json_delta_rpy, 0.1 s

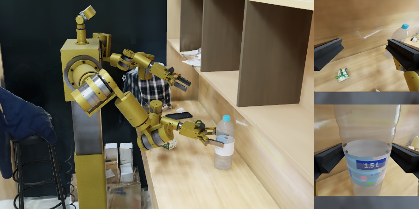R 609 -348 144, 84 -52 -14, -53 -85 -2, 83. L 490 -59 324, 82 -37 -44, -40 -92 1, 90. Camera 81 -1767 868, 13 93 -34, 99 -14 0

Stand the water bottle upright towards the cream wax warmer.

{"right": {"position": {"x": -0.5, "y": -0.1, "z": -0.7}, "grip": 0.47}, "left": {"grip": 1.00}}
